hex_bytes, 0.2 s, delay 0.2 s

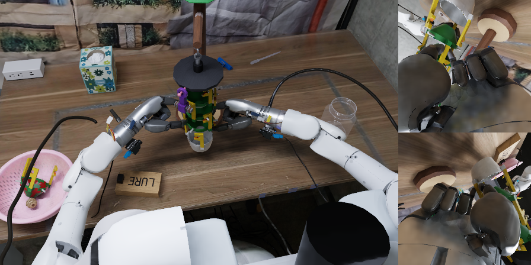R 37 845 702, -75 60 -26, 30 -4 -95, 8, tips -70 -145 230, -69 -161 229, -35 -137 137, -14 -139 133, 0 -145 126. L -36 776 670, 88 48 1, 1 -3 100, 8, tips -74 150 211, -73 167 211, -43 145 119, -22 148 117, -5 154 112. Camera 968, 0 78 62, 100 0 0

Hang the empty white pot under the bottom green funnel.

7DF81B7D689E7F687BFFF800800800800800800800800800800800800800800800800800800800800800FFF800800800800800800800800800800800800800800800
